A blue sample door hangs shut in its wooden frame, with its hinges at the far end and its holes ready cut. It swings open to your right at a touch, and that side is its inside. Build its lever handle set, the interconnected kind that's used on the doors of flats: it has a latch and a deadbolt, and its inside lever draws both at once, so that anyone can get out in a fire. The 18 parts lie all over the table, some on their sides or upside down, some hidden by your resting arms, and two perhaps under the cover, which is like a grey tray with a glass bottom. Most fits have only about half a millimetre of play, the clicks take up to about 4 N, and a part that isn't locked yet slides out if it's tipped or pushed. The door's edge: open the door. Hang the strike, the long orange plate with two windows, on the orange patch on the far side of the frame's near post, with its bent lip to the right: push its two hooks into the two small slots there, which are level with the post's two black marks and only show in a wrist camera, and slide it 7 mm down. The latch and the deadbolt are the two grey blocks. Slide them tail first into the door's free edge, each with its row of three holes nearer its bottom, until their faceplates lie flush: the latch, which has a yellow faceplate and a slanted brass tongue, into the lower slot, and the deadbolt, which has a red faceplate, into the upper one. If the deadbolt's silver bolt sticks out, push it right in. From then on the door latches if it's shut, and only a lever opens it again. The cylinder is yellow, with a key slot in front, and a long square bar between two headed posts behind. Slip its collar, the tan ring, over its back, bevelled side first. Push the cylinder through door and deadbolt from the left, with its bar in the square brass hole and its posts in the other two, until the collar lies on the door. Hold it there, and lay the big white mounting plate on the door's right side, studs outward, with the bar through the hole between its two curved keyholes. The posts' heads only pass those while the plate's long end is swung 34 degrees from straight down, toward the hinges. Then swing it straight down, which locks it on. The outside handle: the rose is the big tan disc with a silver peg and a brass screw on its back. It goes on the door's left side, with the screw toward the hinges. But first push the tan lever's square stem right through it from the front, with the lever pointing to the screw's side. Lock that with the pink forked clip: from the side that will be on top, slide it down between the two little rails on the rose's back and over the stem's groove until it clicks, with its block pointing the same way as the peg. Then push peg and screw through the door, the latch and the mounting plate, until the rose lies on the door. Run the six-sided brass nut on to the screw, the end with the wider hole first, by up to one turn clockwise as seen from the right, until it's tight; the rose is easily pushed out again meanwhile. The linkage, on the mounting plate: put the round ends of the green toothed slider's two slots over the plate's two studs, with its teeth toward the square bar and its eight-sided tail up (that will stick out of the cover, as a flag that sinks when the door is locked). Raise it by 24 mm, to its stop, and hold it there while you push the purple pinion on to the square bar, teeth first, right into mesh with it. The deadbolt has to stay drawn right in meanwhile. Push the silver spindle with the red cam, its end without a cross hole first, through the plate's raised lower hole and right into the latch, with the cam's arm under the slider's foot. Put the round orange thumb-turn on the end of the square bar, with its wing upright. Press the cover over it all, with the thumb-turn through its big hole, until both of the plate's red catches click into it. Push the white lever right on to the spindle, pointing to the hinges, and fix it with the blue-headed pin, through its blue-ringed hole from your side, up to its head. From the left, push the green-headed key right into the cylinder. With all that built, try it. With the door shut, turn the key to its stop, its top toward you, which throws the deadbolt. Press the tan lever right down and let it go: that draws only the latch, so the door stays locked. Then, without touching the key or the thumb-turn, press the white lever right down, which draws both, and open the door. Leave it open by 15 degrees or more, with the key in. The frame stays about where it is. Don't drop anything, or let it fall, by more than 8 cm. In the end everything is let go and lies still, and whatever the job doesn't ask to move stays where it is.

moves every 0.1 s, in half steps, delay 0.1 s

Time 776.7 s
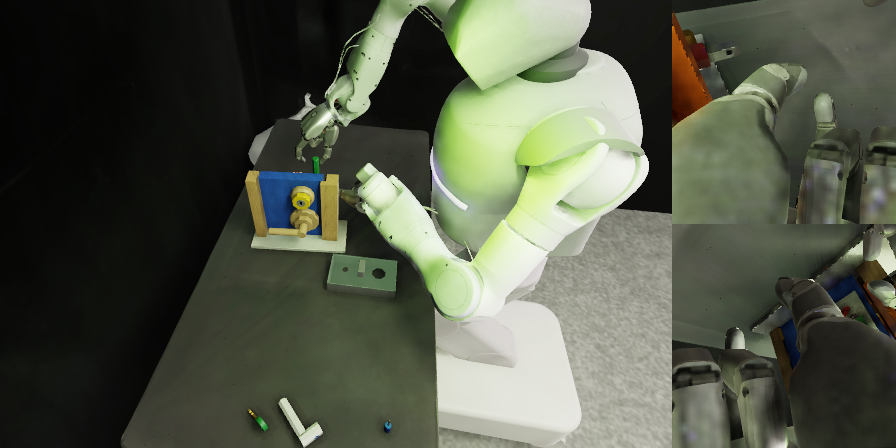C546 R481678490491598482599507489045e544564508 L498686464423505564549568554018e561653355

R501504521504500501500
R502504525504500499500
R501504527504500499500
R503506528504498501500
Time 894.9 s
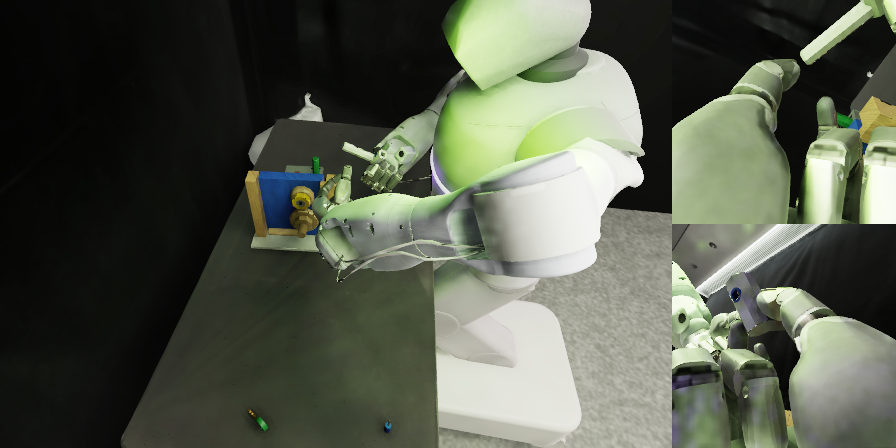C546 R523640439501413450514451586019e595645530 L502633414538485591459586531030e551572323

R488504524511502499490 L500510475490498499500
R492502516508502500490 L498506483492500500500
R492504516509502498490 L501508482491500502500
R489504520511504499490 L504512478489498501500
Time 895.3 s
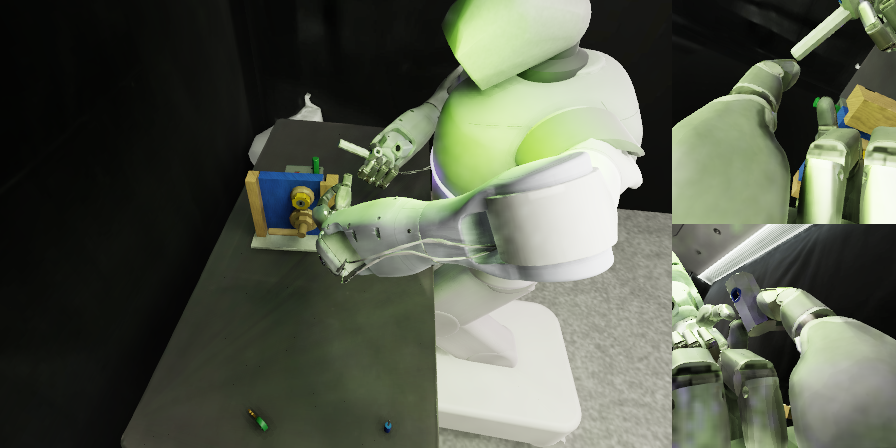C546 R521641443500417445515445582019e595642533 L502634410537490592460588526030e553571321

R486504521511504499490 L504512476490498499500
R488504522511502499490 L504514476490498499500
R488504522511502499490 L504514476487498501500
R488504524511504499490 L505512474487498501500
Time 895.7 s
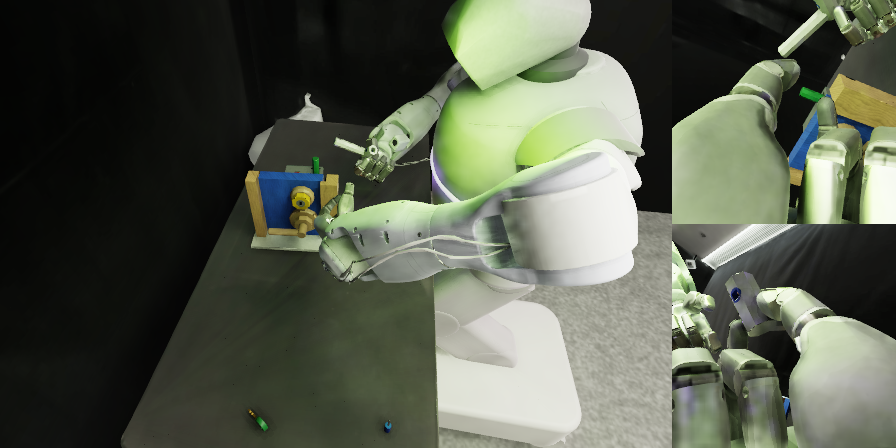C546 R518642447498421439516439578019e596638536 L503637405536497593459589518030e556570319

R492502516508502500490 L502508484492498500500
R492504514509502498490 L502508484492498500500
R489506518509504498490 L504512478489498501500
R487508519511504499490 L504512476489498501500
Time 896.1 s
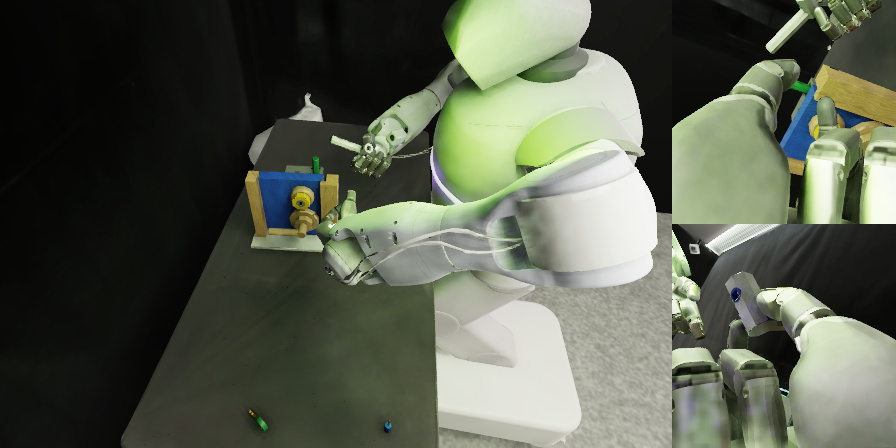C546 R516642451496426433517434573019e596635539 L504639401535505594459591511030e559569318

R487508519511504497490 L504512476488498499500
R486506521511502497490 L502512476487498501500e521506485
R486506521511502499490 L502512476489498501500e522510481
R490504514508502500490 L502508484494498500500
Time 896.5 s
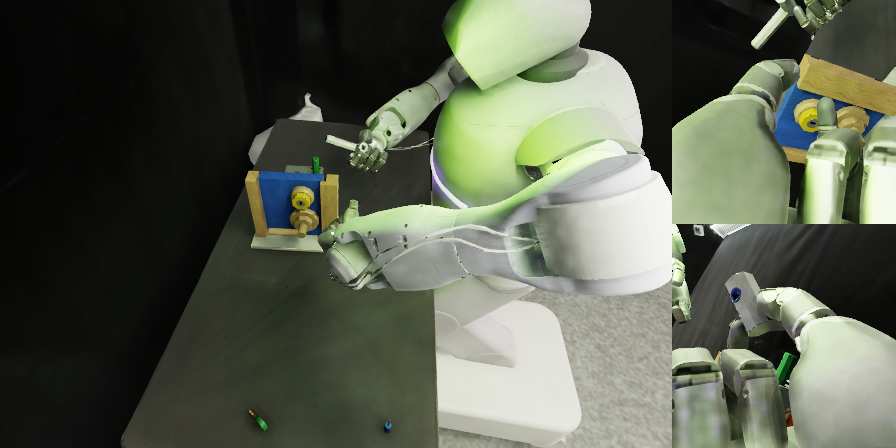C546 R513644456493432427517427566019e596631541 L505642395533514593458591501030e563568316

R493508511507502498490 L502510484492498500500
R490510514509504496490 L504512478490498499500
R485512517511504497490 L505512474487498501500
R486512515511504497490 L505512474487498501500e521508485
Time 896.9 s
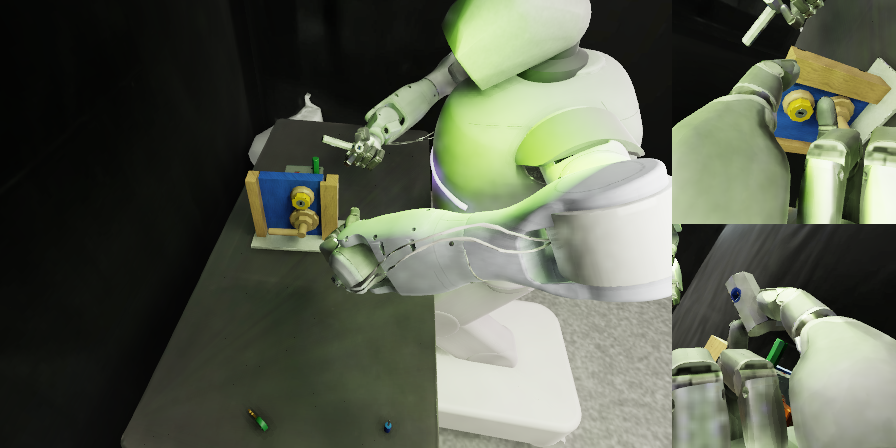C546 R511646458490437423518423561019e596629543 L506645391532520592459591495030e566568314

R486512515511504497490 L504512476487498501500e521512485
R488512515511504497490 L504512476489498501500
R491508510507502498490 L502508484494498500500
R491510510507502498490 L502508484492498500500
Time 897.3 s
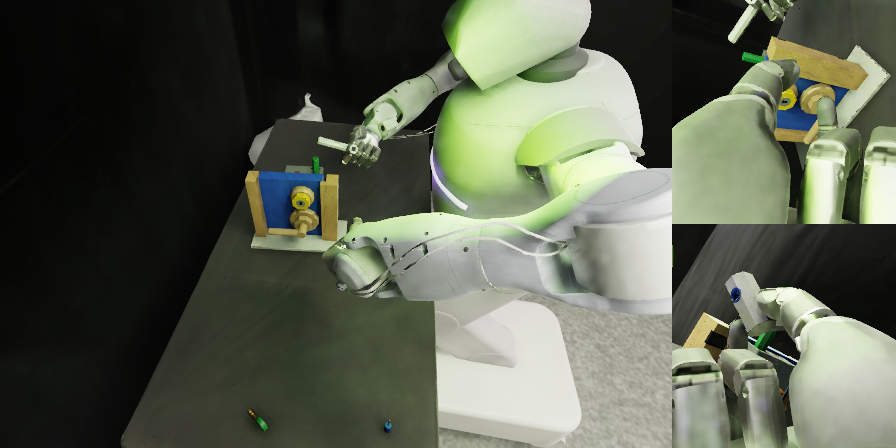C546 R508648461487443419517418555019e596626544 L507647386531528591458590487030e569569312

R487514511509504498490e492486506 L504512478490498499500
R487516511509504496490e490486506 L502514476487498501500
R487516511509504496490 L504514476487498501500
R487518511511504497490 L504512476488498499500
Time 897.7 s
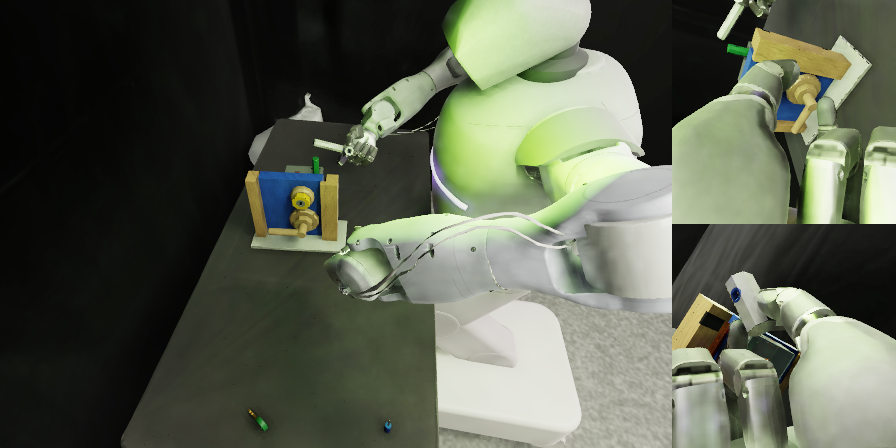C546 R506651464483448416517415549019e595624545 L508650381530535589459589479030e571568312

R487516511512504495490 L504512476488498499500
R492510508507502496490 L502508484491498502500
R490512508507502498490 L502508484491498502500e492468521
R488518507507504496490 L504512478490498499500e487460527
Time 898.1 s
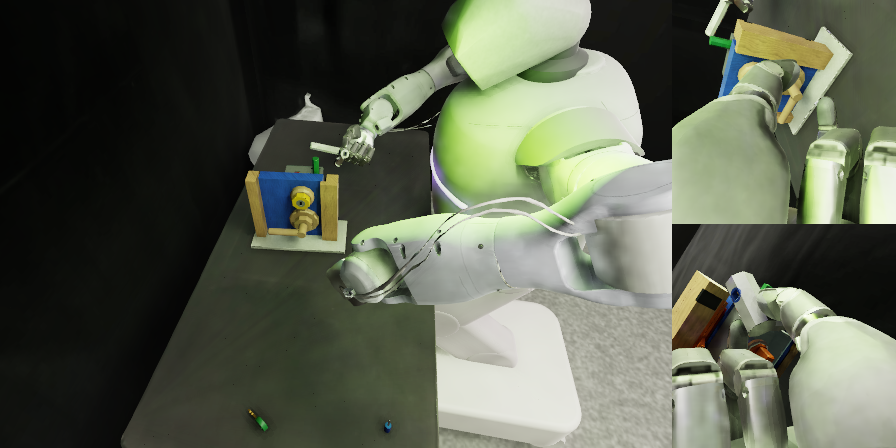C546 R503654466480455413516411543019e594624545 L509652377528542586459587472030e572566312

R486520507510504494490 L502512476488498499500
R486522507510504494490 L502512476489498501500
R486520507509504496490 L504512476487498501500
R488520507509504496490 L504512476487498501500e485464531
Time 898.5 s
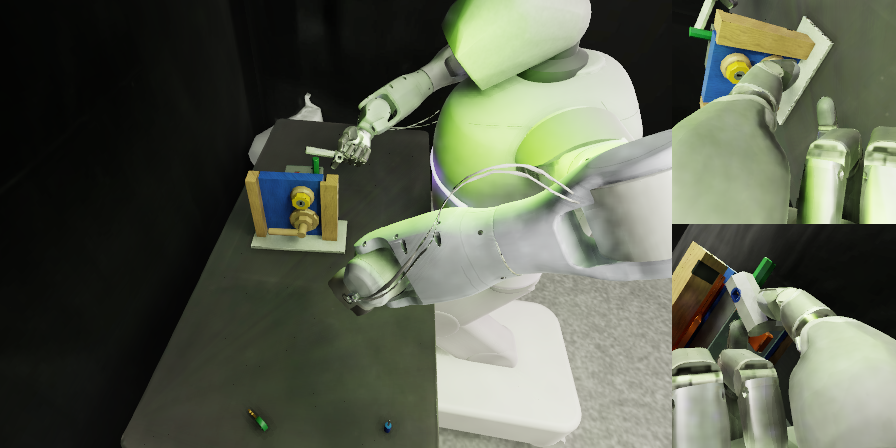C546 R500658467476461411513408536019e593624545 L509655372527549583459584464030e571560316

R492514506507504498490e491490504 L503508482492498500500e480462538
R491516504507504496490e489492503 L503510482492498500500
R486518505507504496490 L504512478490498499500
R487522503508504494490 L504514476487498501500e483472533
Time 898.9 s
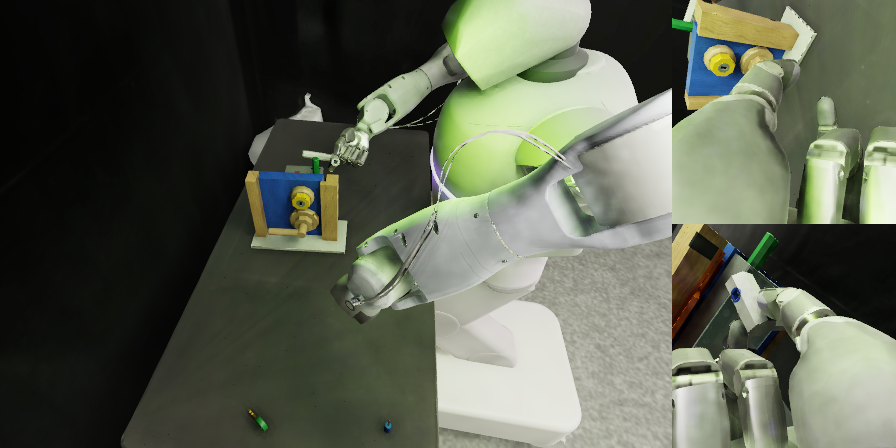C546 R498662469472467410512406531019e592623545 L510657368526554580460581458030e569555321

R486522505510504494490 L504514476487498501500e476468543
R486522505510504494490 L504514476487500501500
R486524505510504494490 L504512476488498499500
R491516502505504497490 L503508482492498500500e480480536
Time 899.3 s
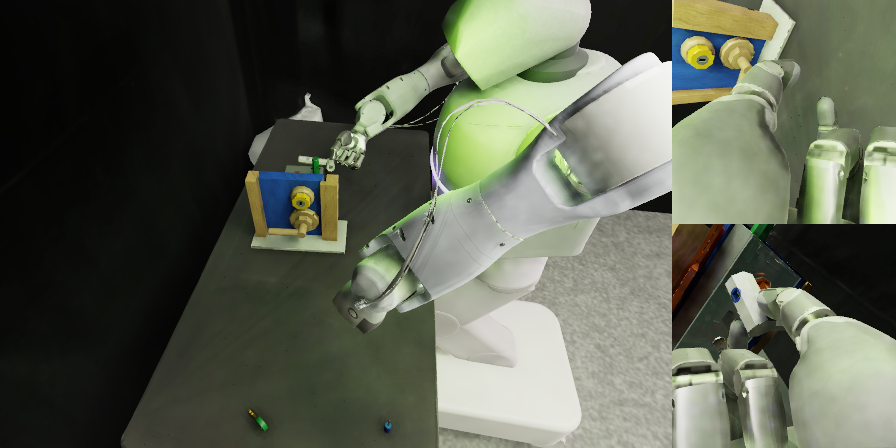C546 R495667470468475409509403524019e591624544 L511660363525562575460577450030e566550327

R491516502505504497490 L503510482492498500500e473476547
R487522503508504494490 L506512479490500499500
R485522502510504494490e484496498 L504512476487498501500
R487522503510504494490e484494500 L504514476487498501500e480488538
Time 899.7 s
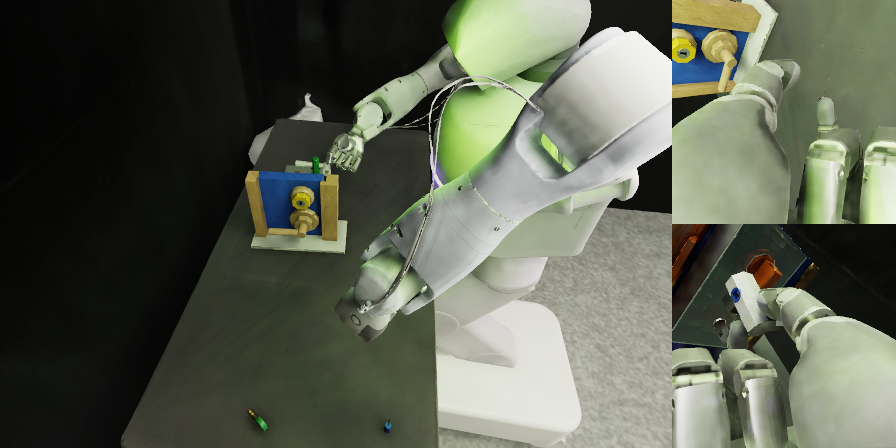C546 R492671470464480409506402519019e589625543 L512662358524567571461573444030e562547334

R484522504509506496490 L504514476488498499500e471486546
R487524503508504494490 L505514474487498501500
R491516502505502495490 L503508482491498502500
R491514502507504498490 L504508485492500500500e479496534
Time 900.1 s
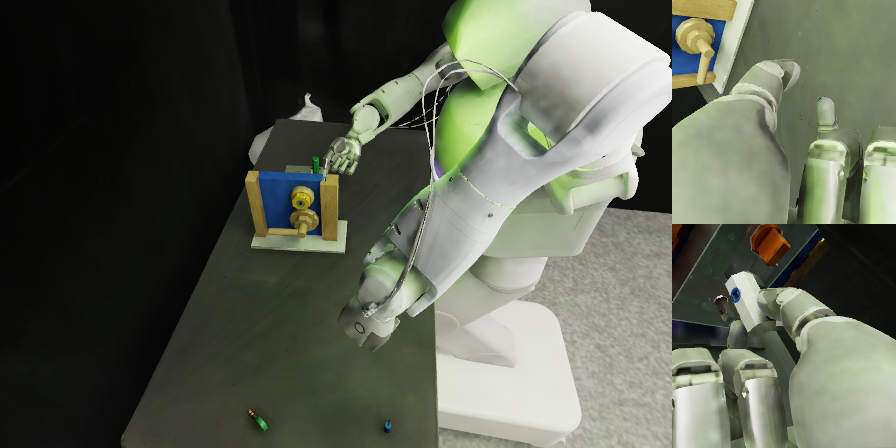C546 R490675471461488409502401513019e586626543 L513665353523573565462568438030e559545340

R489520503507504496490 L504512478490498499500e472496544
R487522503507504496490 L504514476488498499500
R487522503507504496490 L504514476487498501500
R487522503508504494490e482496497 L505514474487498501500
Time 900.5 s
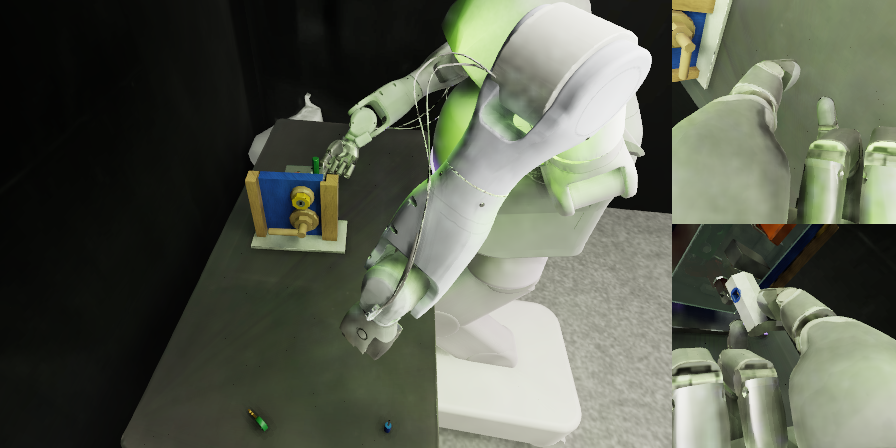C546 R487679472458493410500400507019e585627542 L513667349522577560463563432030e555545346

R487522503510504494490e482494497 L505514474488498499500e477504533
R489512503507504498490 L502510484492500500500e475504539
R494510500505502497490 L502508484492500500500
R494512500 L504512478489498501500
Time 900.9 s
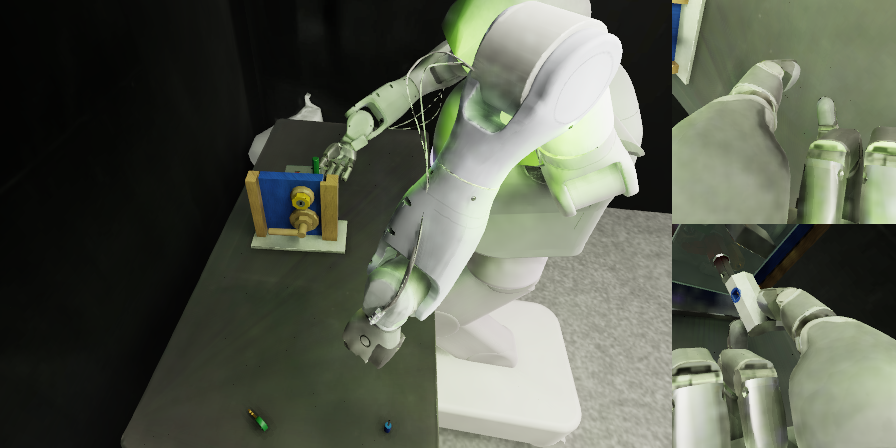C546 R485683472455500411497400502019e582627541 L514669345522581554463558427030e551545351

R492514500505502497490 L505514474487498501500
R492514500505504497490 L505514474488498499500e481508524
R492512500505502497490 L504512476488498499500e480510528
R494514500505502497490e484492498 L504512476487498501500
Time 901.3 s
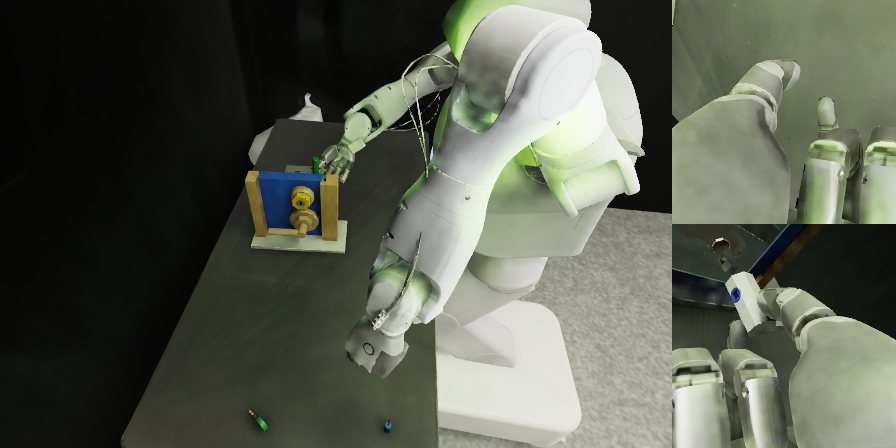C546 R483686473453504412494400499019e581627540 L515672339521586547464551422030e549547354

R496508499e485490500 L502510484492498500500
R497502497 L504510485492498500500
R498502493 L504512478489498501500
R499500489 L505514474489498501500
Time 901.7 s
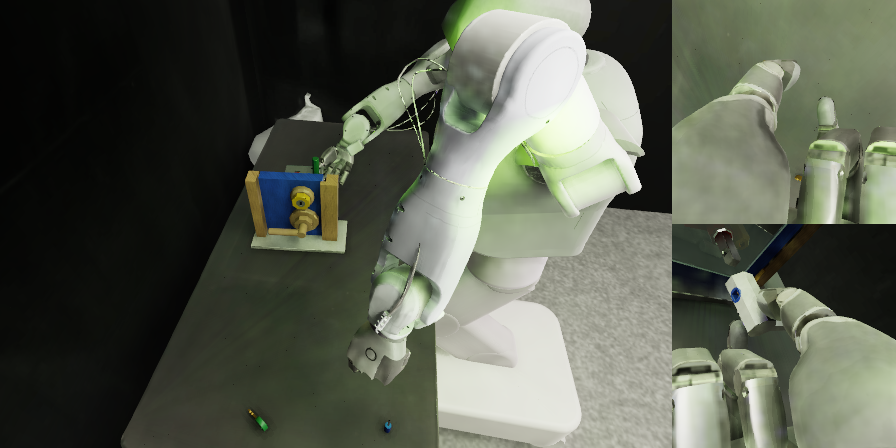C546 R483687472453506412494400497019e579627540 L516674336520589542465546419030e547548355

R499500489 L505512474488498499500e484512514
R499502489502500499490 L505512474488498499500e483514516
R499502489 L504514476487498501500
R500500492 L502510484491498502500
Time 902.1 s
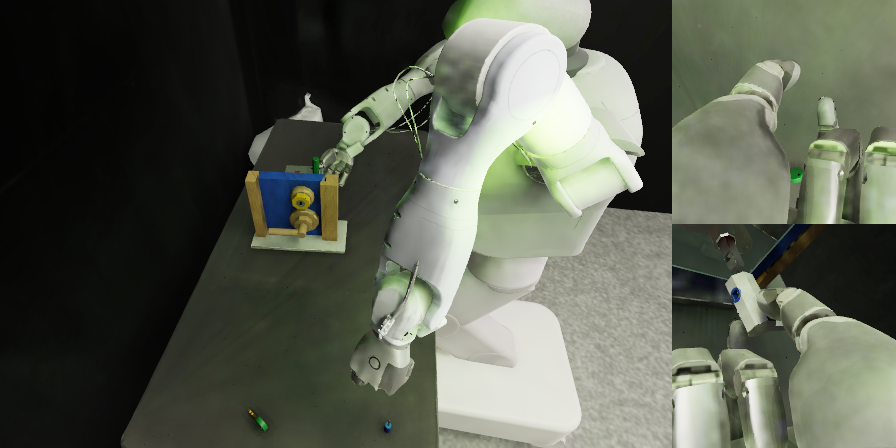C546 R482688470453506412493400496019e578627539 L517677330520592533466538414030e544551358

L502510484492498500500
Re493490502 L504512478490498499500
Re493488504 L505512474487498501500
L505512474487498501500
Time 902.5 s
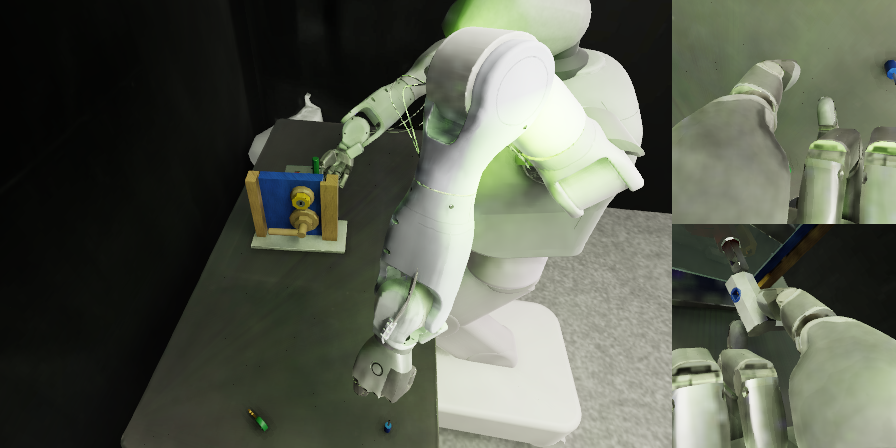C546 R482688469453507412493400496019e577627539 L518679326519594527467532411030e542553358

L504514476490498499500
L504514476490498499500
L503508482492498500500
L502508484492498500500
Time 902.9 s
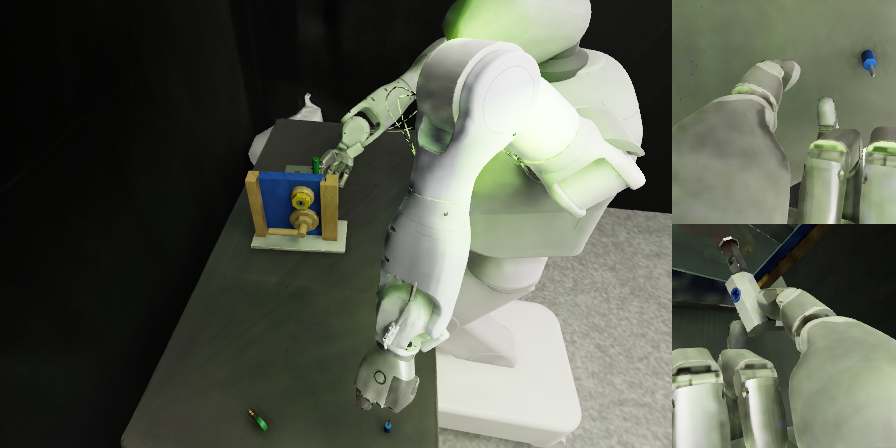C546 R482688469453507412493400496019e576626539 L519682321519596520469525408030e539556358

L503510482489498501500
L505510483491498502500
L504510485492498500500
L502508484492498500500
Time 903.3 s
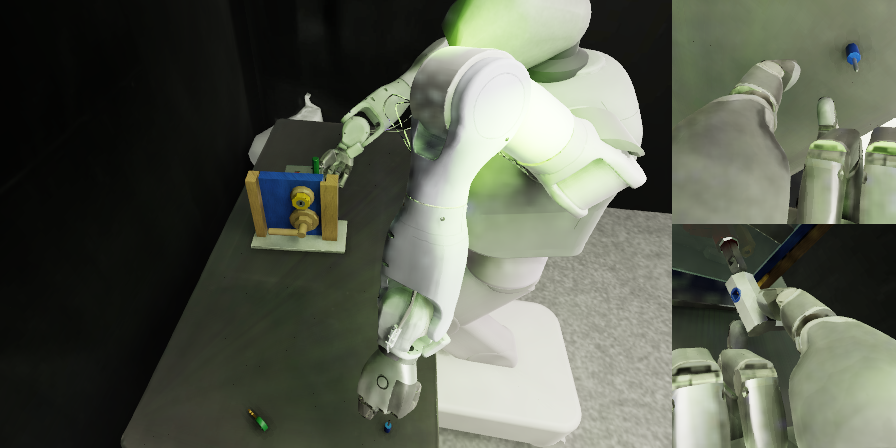C546 R482688469453507412493400496019e576626539 L519684317518597514470519407030e538558359

L502508486494500500500e498508491
Re493490502 L501506488494500500500e498506491
Re493490502 L503506488
L503506490496498499500
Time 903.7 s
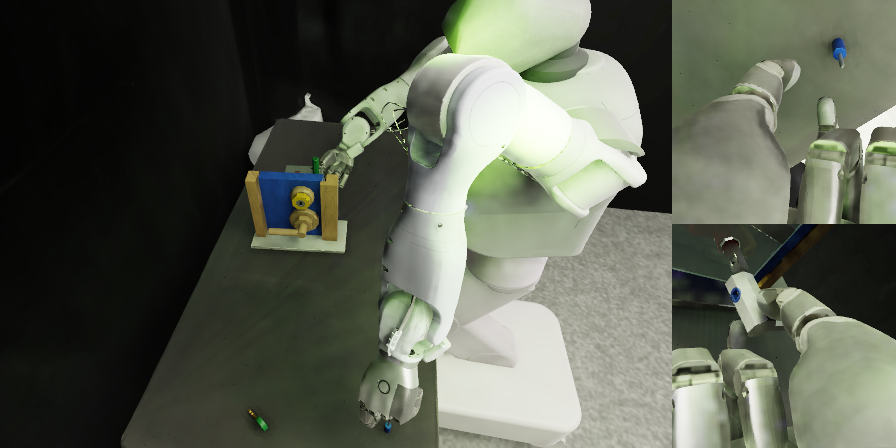C546 R482688469453507412493400496019e576625539 L520685315518598509470514406029e537560358

L502504492
L500504494496500501500
L500504494
L502504494496500499500
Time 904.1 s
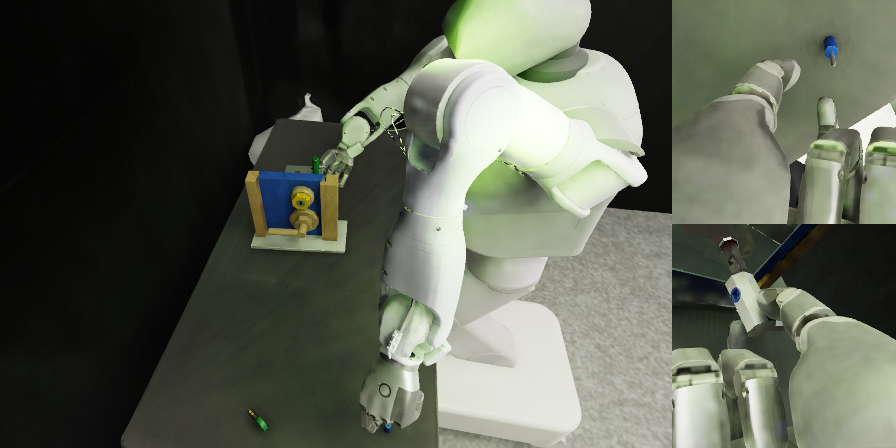C546 R482688469453507412493400496019e576625539 L520686313518598507471512405029e536561358

L502504492
L500504492496498501500
L500504494
L502504494
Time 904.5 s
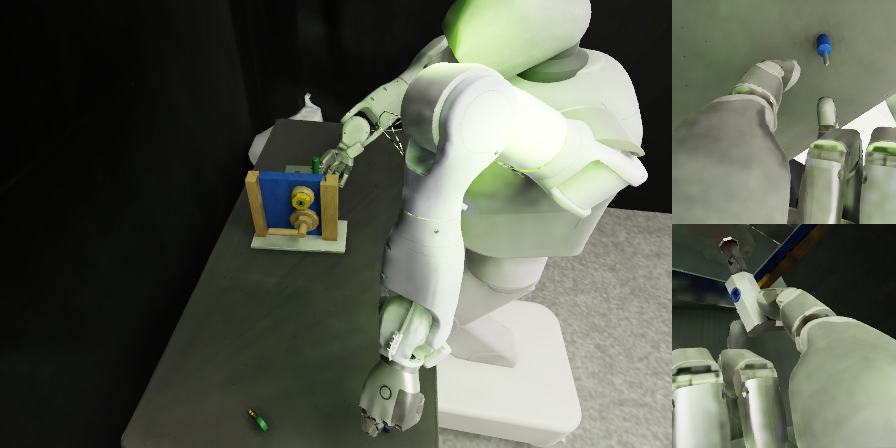C546 R482688469453507412493400496019e576625539 L520687311518598504471509405029e536563358

L502504494498500501500
L500502494496500501500
L502504494
L502504494496500499500
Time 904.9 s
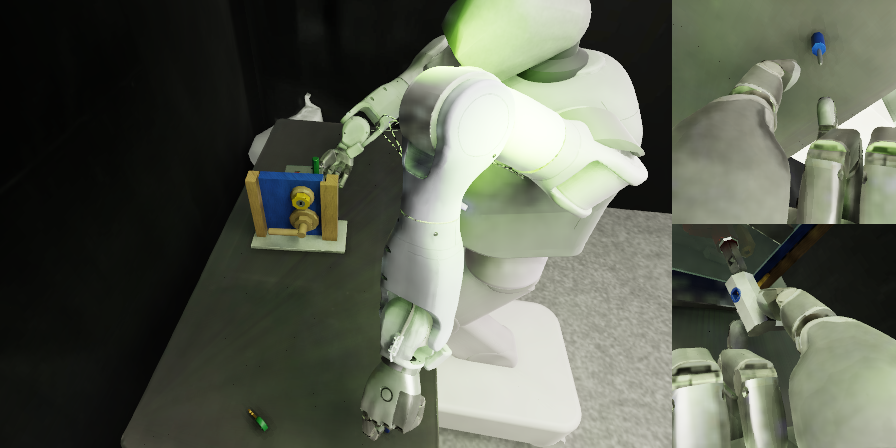C546 R482688469453507412493400496019e576625539 L521688310518598502471508404029e535564358

L500504494
Re493490502 L499502496
Re493490502
hold
